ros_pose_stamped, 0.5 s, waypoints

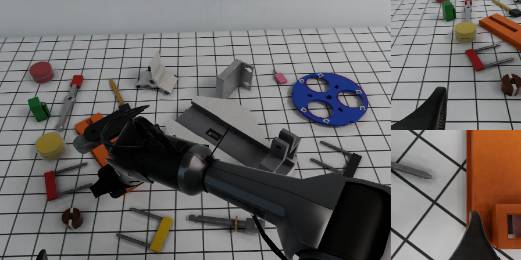R 365 182 37, 40 30 -87, 61 -79 2, 51. L 176 310 127, 93 6 -36, 4 -100 -7, 100. Camera 17 48 581, 64 1 -77, -1 -100 -2
right_pose: {position: {x: 0.3646, y: 0.1816, z: 0.0368}, orientation: {x: -0.913, y: -0.316, z: -0.248, w: 0.077}}
right_gripper: {position: 0.0514}
left_pose: {position: {x: 0.1765, y: 0.3104, z: 0.1268}, orientation: {x: -0.825, y: 0.005, z: -0.563, w: 0.041}}
left_gripper: {position: 0.0998}

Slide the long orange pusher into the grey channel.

right_pose: {position: {x: 0.3718, y: 0.1829, z: 0.0297}, orientation: {x: -0.914, y: -0.310, z: -0.249, w: 0.081}}
right_gripper: {position: 0.0502}
